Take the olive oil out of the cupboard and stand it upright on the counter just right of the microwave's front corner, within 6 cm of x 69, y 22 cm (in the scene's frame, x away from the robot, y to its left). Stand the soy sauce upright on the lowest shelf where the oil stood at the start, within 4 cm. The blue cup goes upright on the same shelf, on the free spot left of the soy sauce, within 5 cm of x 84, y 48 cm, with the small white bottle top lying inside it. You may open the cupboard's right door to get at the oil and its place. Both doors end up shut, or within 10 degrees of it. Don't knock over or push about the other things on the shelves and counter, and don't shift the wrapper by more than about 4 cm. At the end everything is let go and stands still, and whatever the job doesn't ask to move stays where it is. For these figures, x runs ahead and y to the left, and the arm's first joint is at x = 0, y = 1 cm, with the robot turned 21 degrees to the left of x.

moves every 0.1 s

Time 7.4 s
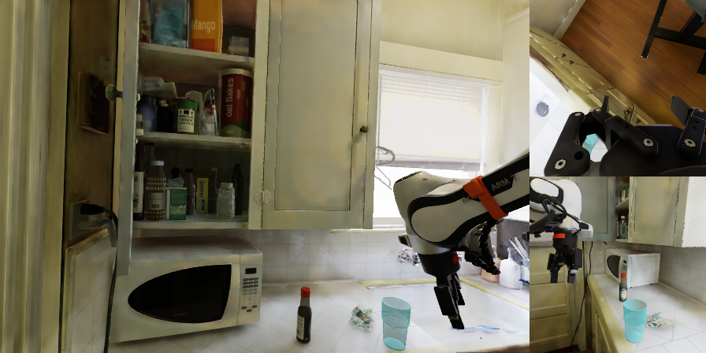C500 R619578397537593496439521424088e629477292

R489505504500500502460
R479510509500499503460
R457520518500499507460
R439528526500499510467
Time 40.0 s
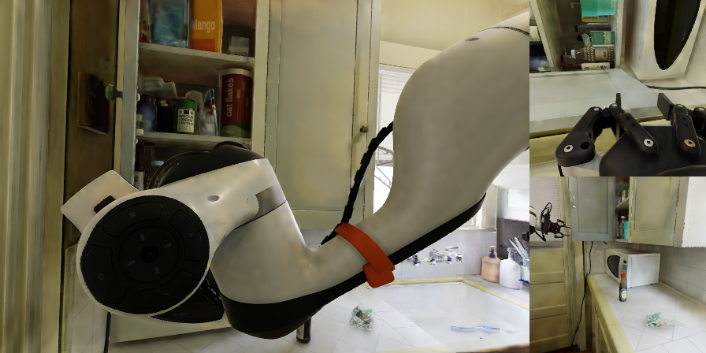C500 R448530365460520589503598479052e588484303

R455515459493515533460
R443516472494515533460
R436516482495515532462
R443517498497516528471
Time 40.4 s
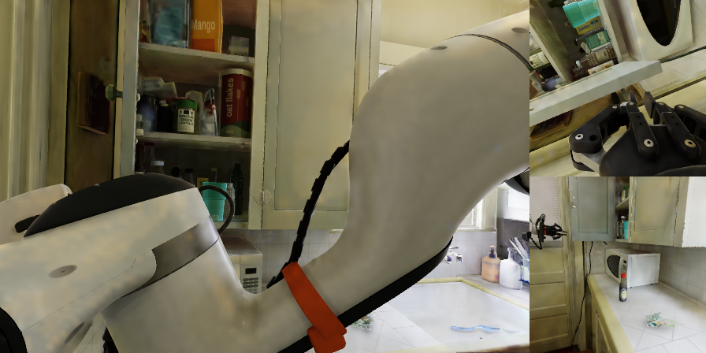C500 R436533356465513593467591475015e574492299

R451517509498516525481
R465515520498514519490
R475513527498513516500
R489508530498510510500
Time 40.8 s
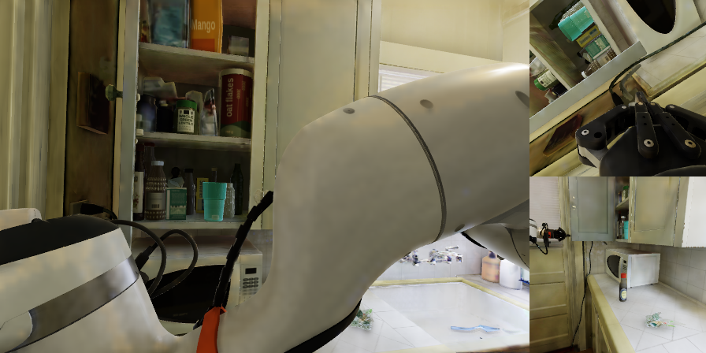C500 R426537362474508596446581479001e561504298

R499505528499507506500
R511504526497505503500
R520504524496505503500
R530504524494505503500
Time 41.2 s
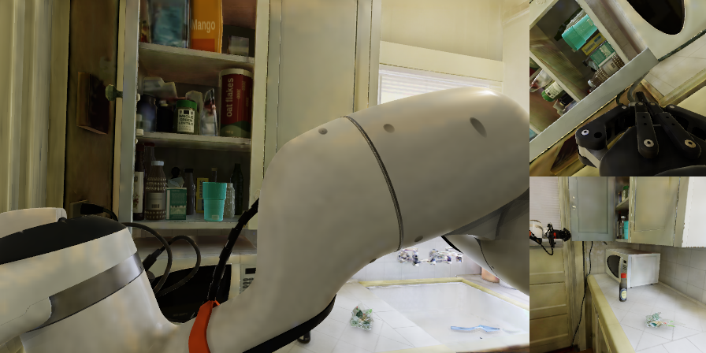C500 R428536372479506598439577482001e559507300

R539506523491505504500
R550507525488505506500
R500500500500500500500
R500500500500500500500
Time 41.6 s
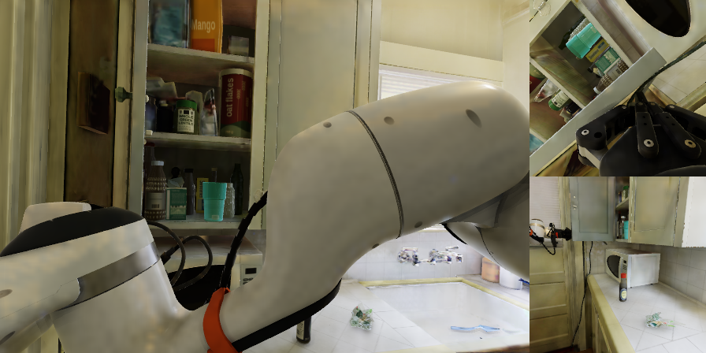C500 R431535376481507598435574483001e560505302

R494501494
R494504493
R494504493
R495504493
R495504493
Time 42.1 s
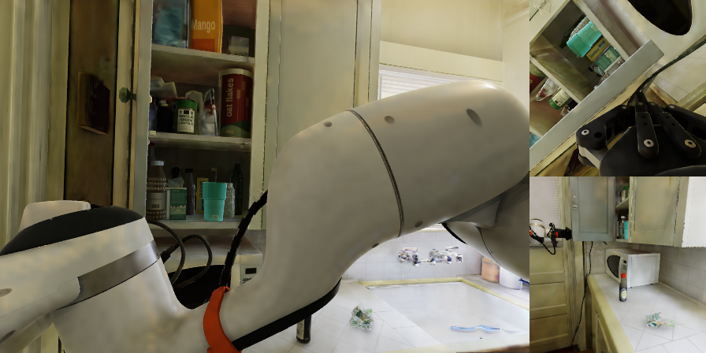C500 R431535376481506598435574483001e560505301

R495504494
R495504495
R496503496
R498501498
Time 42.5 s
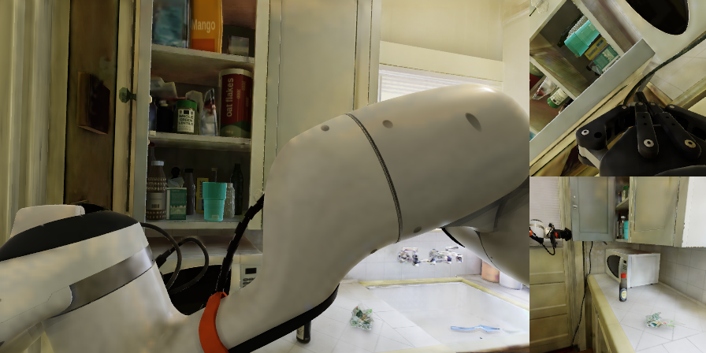C500 R429536375480506598436574482001e559506301

hold
hold
R502498501
R502499501
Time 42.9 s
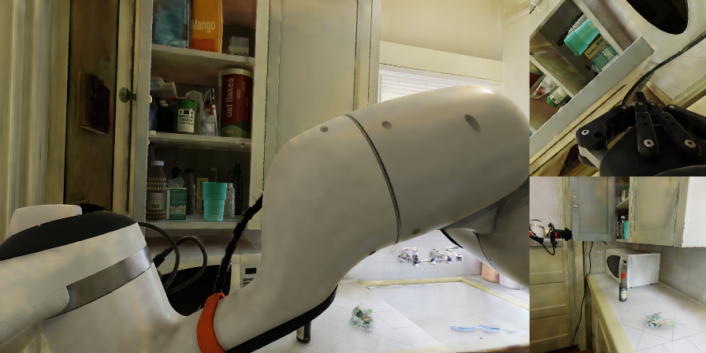C500 R429535374480506598436575482001e559506301

R502500501
R502500501
R502500501
R502500501
R502500501
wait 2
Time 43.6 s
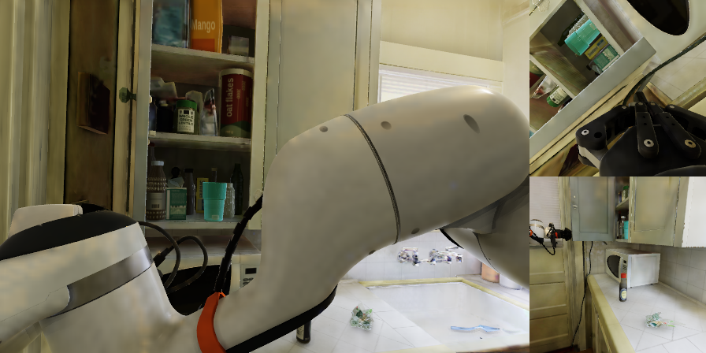C500 R429535375481506598437575483001e559506301

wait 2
R504501501499501500500
R508501503498502501500
R512501505497503501500
R515502505496504502500
R517503505495504502500
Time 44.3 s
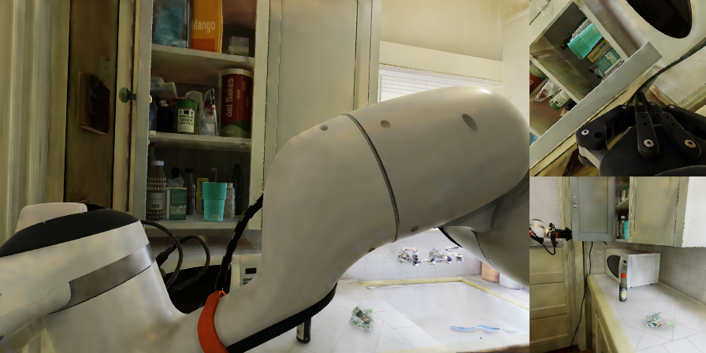C500 R431535376483507598436575484001e559506302

R518504505495504502500
R521505506494505503500
R524506507494505503500
R530507511492507503500
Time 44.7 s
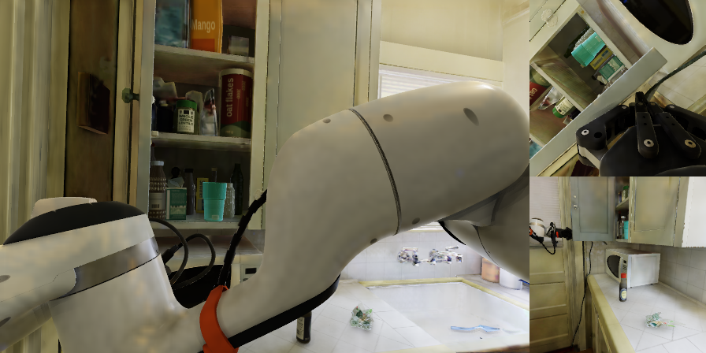C500 R435535379488510599434573484001e560504302

R535507514491508504500
R542508520490509506500
R547508524490509508500
R540508519492507508500
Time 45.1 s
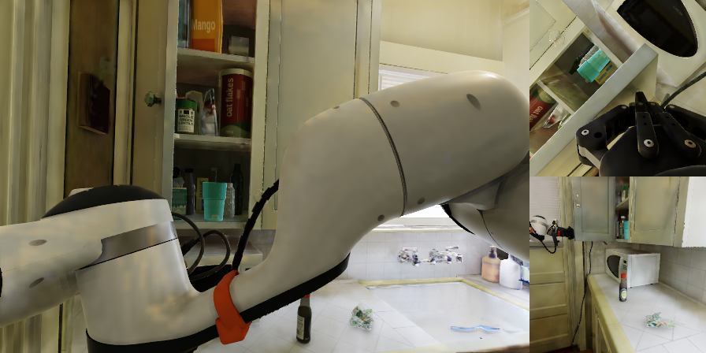C500 R443535385495517598430570485001e563501304

R541509521492506509500
R541510523491506510500
R541510524491505511500
R541510529490504512500
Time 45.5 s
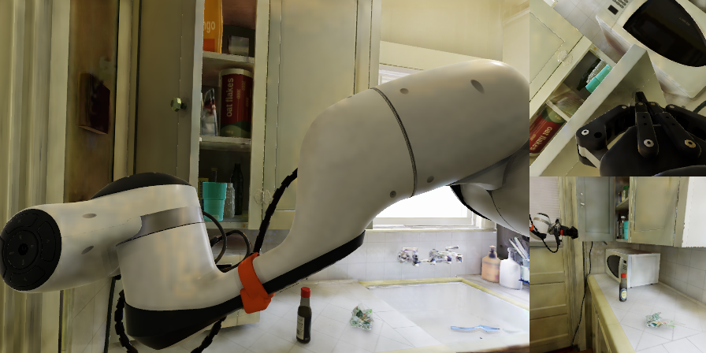C500 R453536393501522597425564486001e568497307

R540511532490503513500
R540511534489503513500
R532511526491502511500
R530511527491502511500
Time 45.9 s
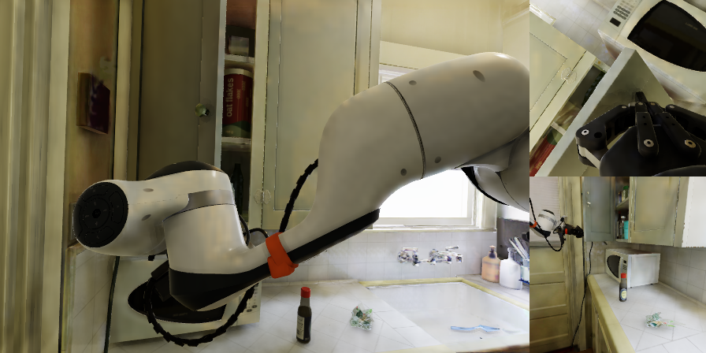C500 R462536403503530595419557485001e574493311

R529511530491503512500
R530511535490503513500
R525509529492502511500
R524509532491503512500
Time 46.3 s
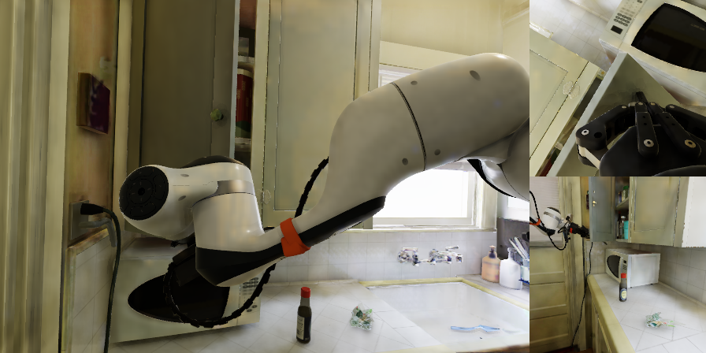C500 R469537413504536593414549485001e577491314

R523509534491503513500
R522509538490504514500
R518508532492503512500
R516507535492503512500
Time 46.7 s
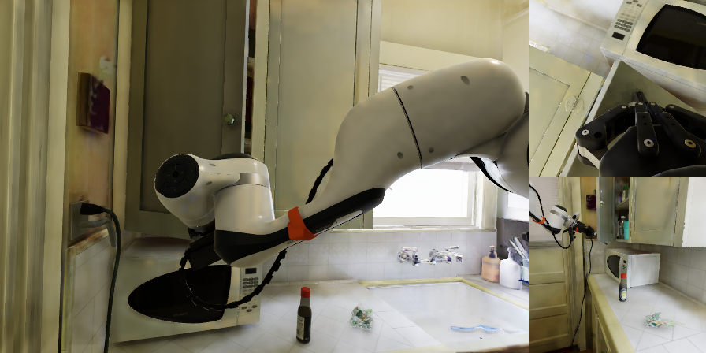C500 R474538424504544590410540485001e580490317

R513506537492503512500
R512505542491504513500
R508503536493503510500
R504502540493503509500
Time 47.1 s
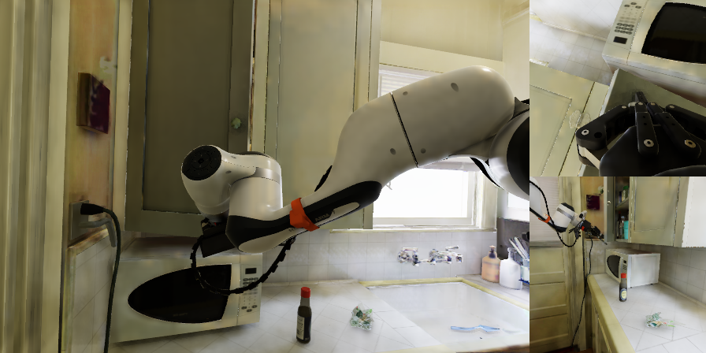C500 R479539434504551586406531486001e581490321

R500504544493502510500
R498504548493502510500
R497504553493503511500
R496504553493503510500
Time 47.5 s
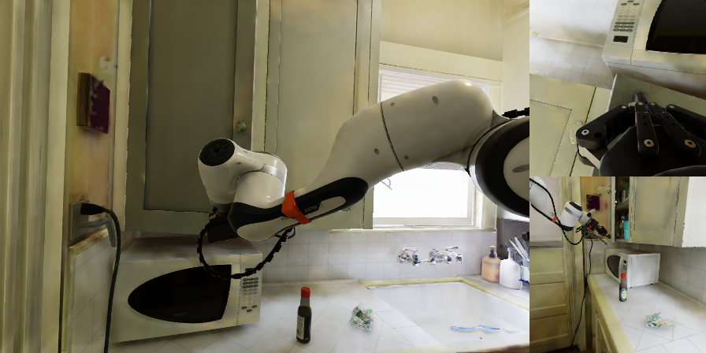C500 R482539445503559581403521488001e579493327

R493503547494502509500
R490503541495501508500
R488503534496501507500
R488502529497501507500
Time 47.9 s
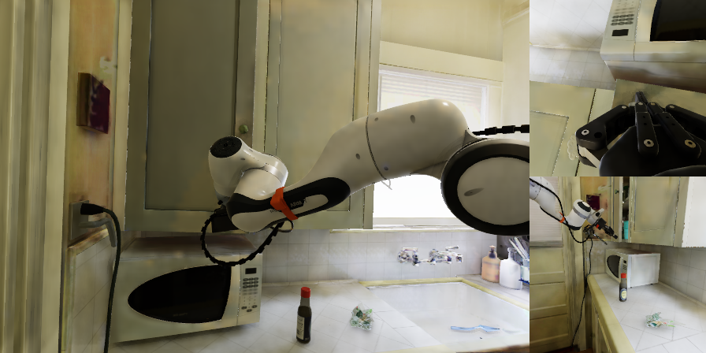C500 R482540456502564577402515490001e576498333

R488502524498500506500
R490501521498500505500
R490501518498500505500
R491501516498501504500
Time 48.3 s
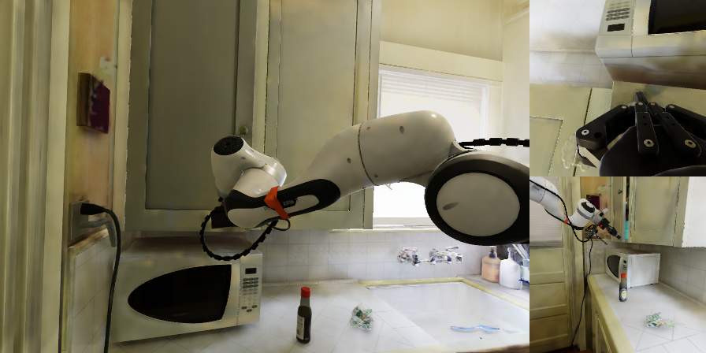C500 R481540461500566575401511490001e574502337

R492501515498501504500
R494501512499501503500
R495502511
R496502510499501502500
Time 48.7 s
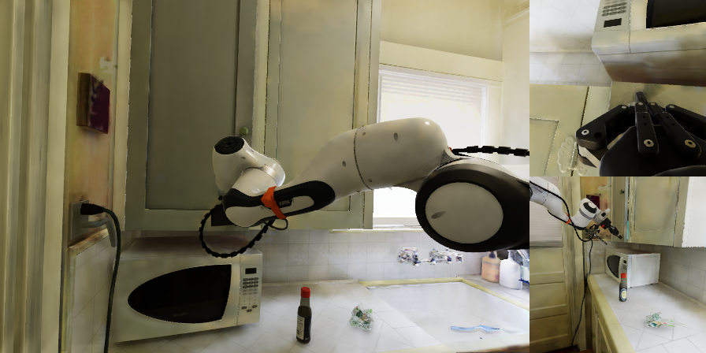C500 R480540464499566575401509491001e573504339

R496502508
R497502506
R497502504
R497502503
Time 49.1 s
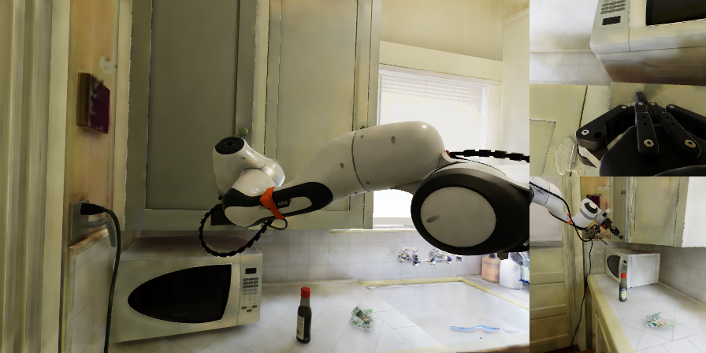C500 R479540465498566575401508491001e572505340

R497502502
R498502502
R498501502
R499501502
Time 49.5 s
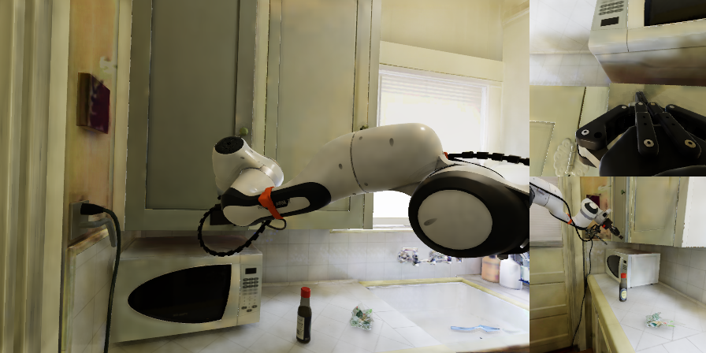C500 R479541465498567574401507491001e572506340

hold
hold
hold
hold
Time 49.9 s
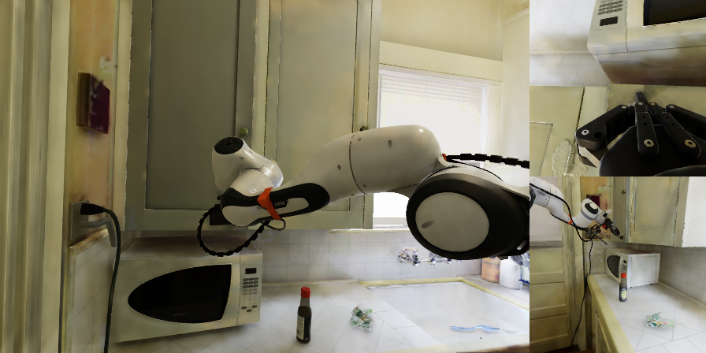C500 R478541465498567574401507491001e572507341

hold
R502499492
R504499484
R507500477499501500540
R511501471498502501540
R521506469495505504540
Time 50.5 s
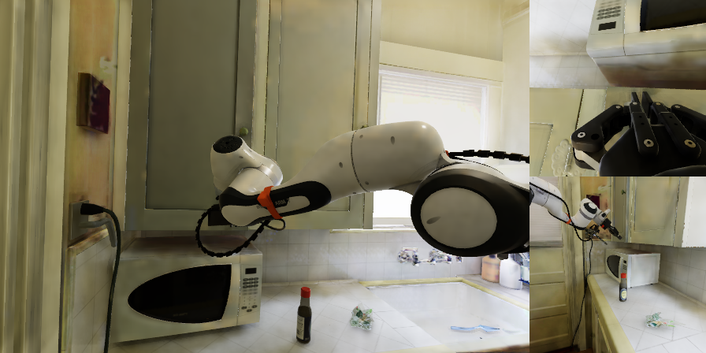C500 R478541462498568573401507490017e573505339

R530510469491508507540
R545520471484513513540
R555528472478517518540
R566535476473521522534
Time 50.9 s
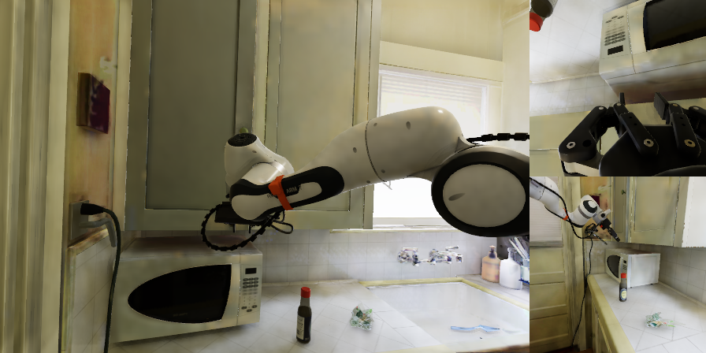C500 R488547458497578562400495502052e578499337

R570539477470523524525
R571541479469524526516
R569541481469525527507
R566541484470525527500
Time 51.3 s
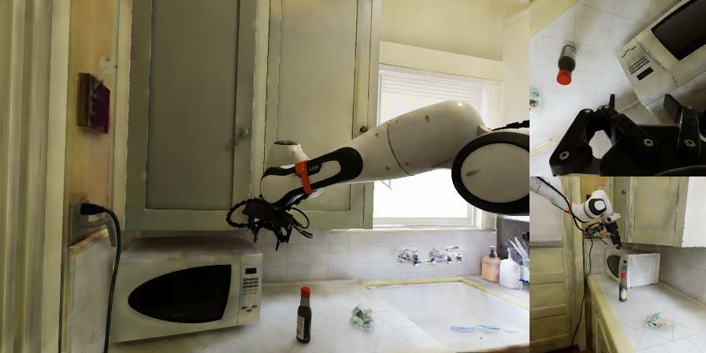C500 R508559458486592536408475531072e589493339

R564540487470525527500
R562539490471525527500
R561539492471525527500
R559539493471525527500
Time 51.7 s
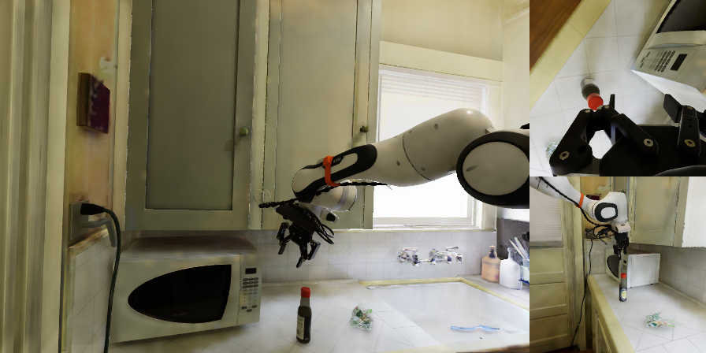C500 R526571460465593512429466562072e597492344

R556540495471526527500
R551544497470526528500
R546549498470526528500
R539555497470525529500
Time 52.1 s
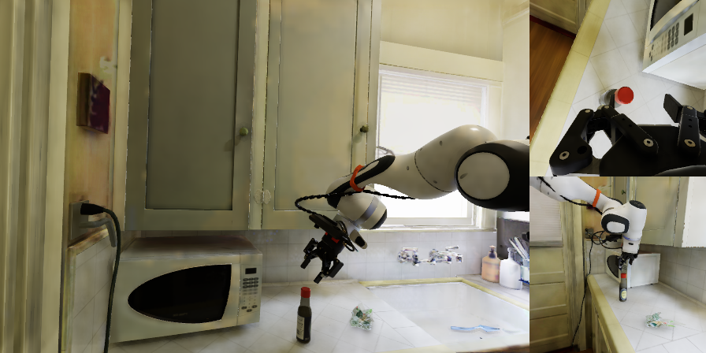C500 R542583461440580497458472586072e605495351

R534559496470525529500
R524560493471523527500
R517560491473521526500
R508548490478517520500
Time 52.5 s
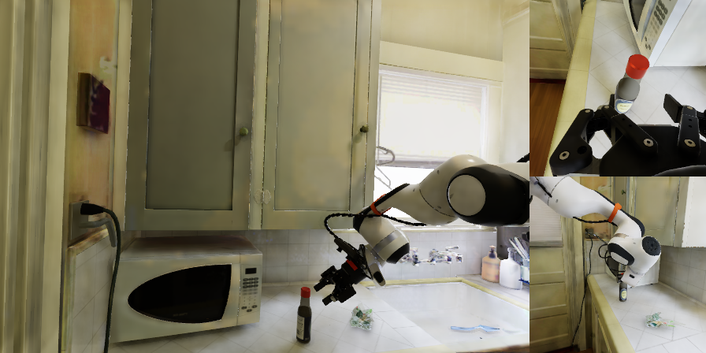C500 R550600462418557494485489598072e611503361

R503538489483513515500
R500521489489508508500
R499508490493504504500
R500501490495502501500
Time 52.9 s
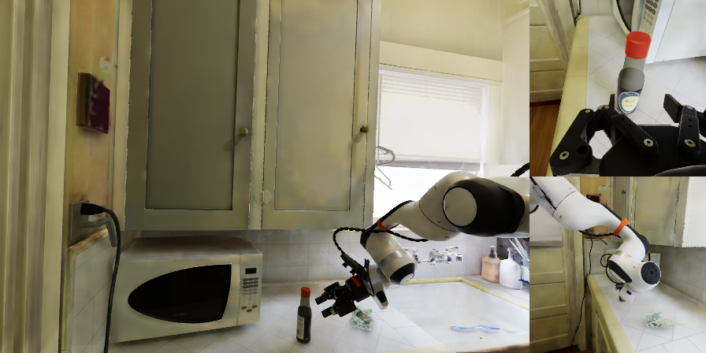C500 R550608461412548495493497600072e613508366

R502499490496502500500
R503500491496502499500
R504500491496502499500
R504500491496502499500
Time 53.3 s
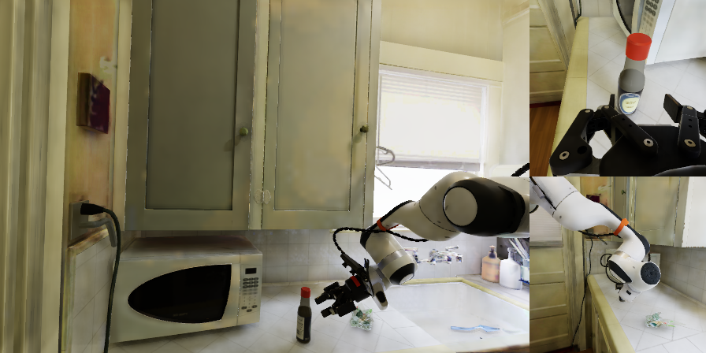C500 R550608461412547495493497600072e613508366

R504500491496502499500
R503499493497501499500
R501499495
R500500498
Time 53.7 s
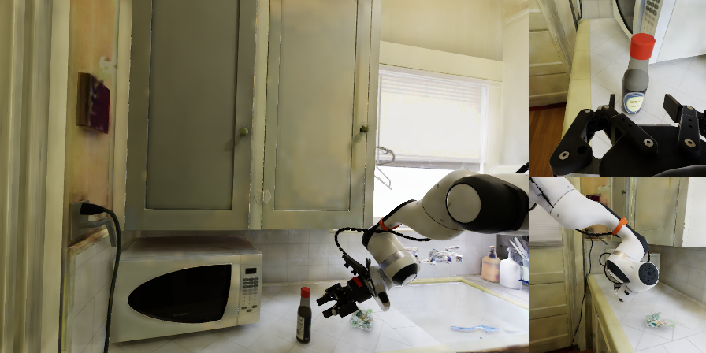C500 R551607459412547495494500600072e614507365

hold
R501502500
R501503501
R501503501
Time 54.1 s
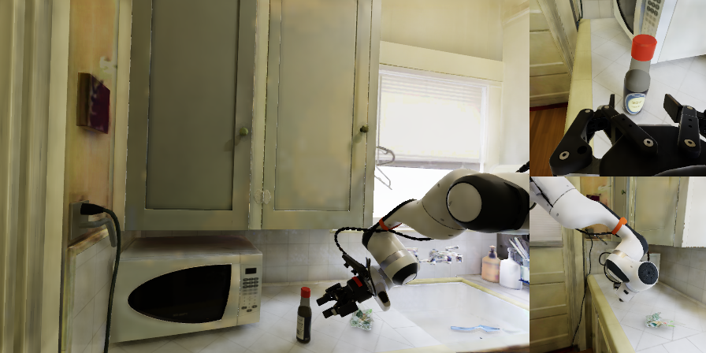C500 R551607459412547494494501600072e614506365

R501502502
R500502502
R500502502
R500502502
R500501503
R492506503
R484510503
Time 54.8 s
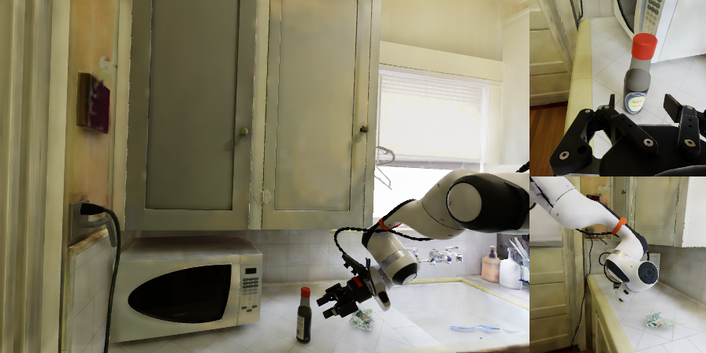C500 R550608459412548494494500600072e614507365

R473516503500501500500
R466521503
R465522504
R466520505
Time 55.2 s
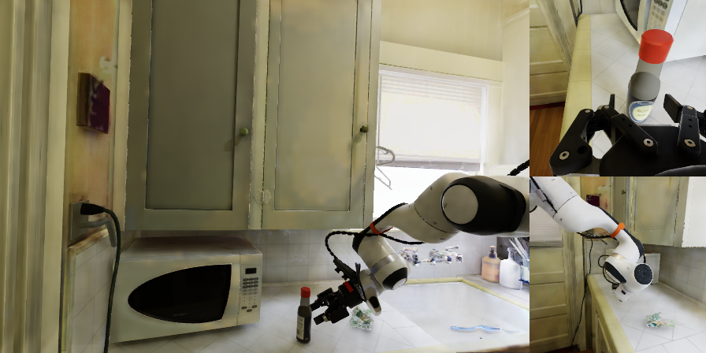C500 R542612457413549494493501600072e611508366

R474515508
R480511509
R487506510
R492503510
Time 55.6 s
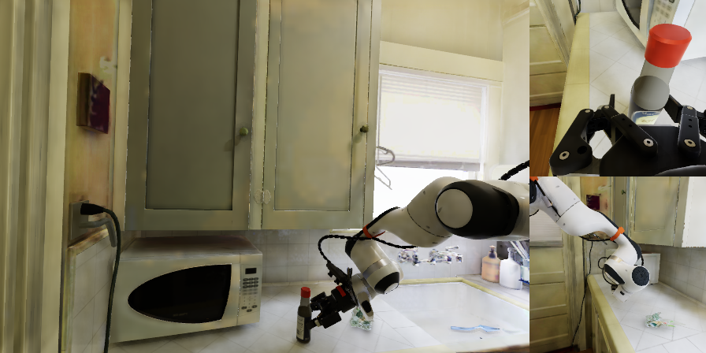C500 R537615456413549493493501600072e609510367

R494502510
R495502509
R495502508501502502460
R495503507501501501460
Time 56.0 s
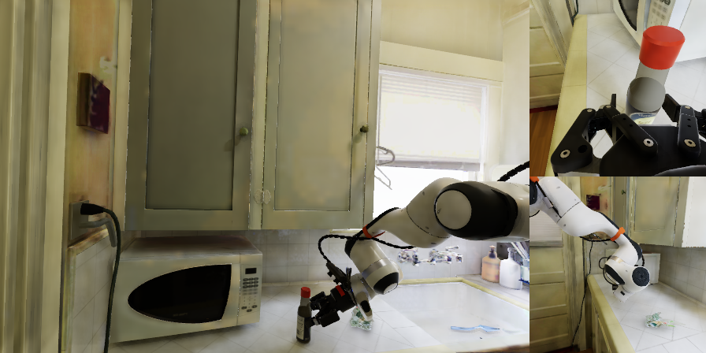C500 R537615458413548495495501600064e609511367

R497503504501501501460
R498502503501500500460
R500501501501500500460
R501501500501499500460
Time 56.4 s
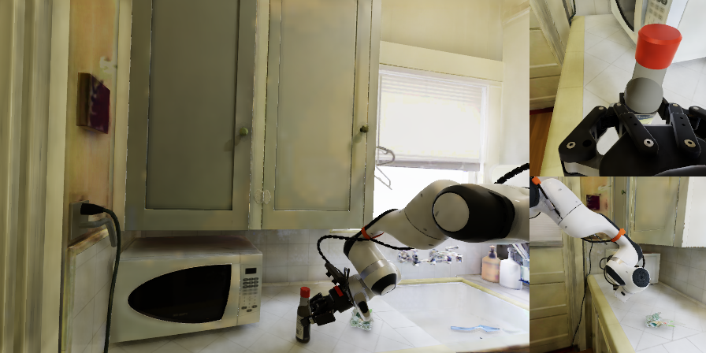C500 R536616459412548496495501600048e608512368

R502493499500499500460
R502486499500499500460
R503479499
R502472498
